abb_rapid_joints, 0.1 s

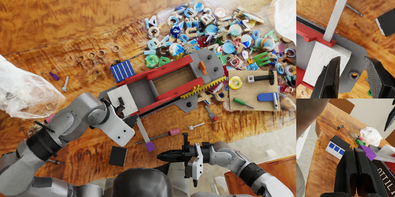R joints -16 -83 45 -27 32 -52 31, 123 -38 94, -8 100 0, 86 7 51, 0. L joints -157 74 -125 -19 -53 5 -75, 209 83 140, -2 -27 -96, -77 62 -16, 29. Camera 117 -2 846, 23 1 -97, 4 -100 0
T_ROB_R: MoveAbsJ [-16.1,-82.9,45.4,-27.2,32.5,-52.2,31.1], vmax, fine, tool0;
T_ROB_R: g_MoveTo 0.0;
T_ROB_L: MoveAbsJ [-157.1,73.9,-125.1,-19.0,-52.9,4.6,-75.2], vmax, fine, tool0;
T_ROB_L: g_MoveTo 28.7;

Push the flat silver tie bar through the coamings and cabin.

T_ROB_R: MoveAbsJ [-19.4,-79.5,46.1,-27.8,32.3,-47.2,31.3], vmax, fine, tool0;
T_ROB_L: g_MoveTo 28.6;
